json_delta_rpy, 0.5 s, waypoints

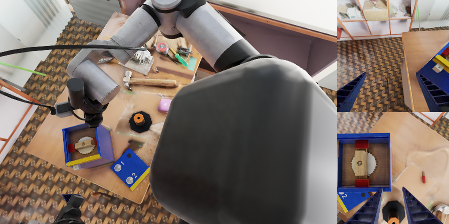R 463 -98 201, 36 23 -91, 53 -85 0, 41. L 443 222 226, 80 -12 -58, -14 -99 0, 103. Camera 131 17 889, 9 -31 -95, -96 -29 0

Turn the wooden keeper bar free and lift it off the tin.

{"right": {"position": {"x": 5.0, "y": 96.1, "z": -1.2}, "rotation": {"roll": -0.2, "pitch": 0.0, "yaw": -0.3}, "grip": 0.39}}
